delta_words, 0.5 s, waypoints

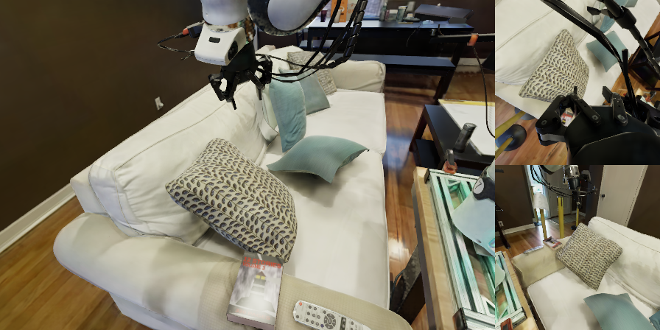R -12 243 614, 11 91 39, 94 -22 24, 62. Camera 961, -2 58 82, 100 4 0

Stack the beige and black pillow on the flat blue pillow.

R left 112 down 74 near 130 tipaway 31 ccw 17 tipright 13 open 27
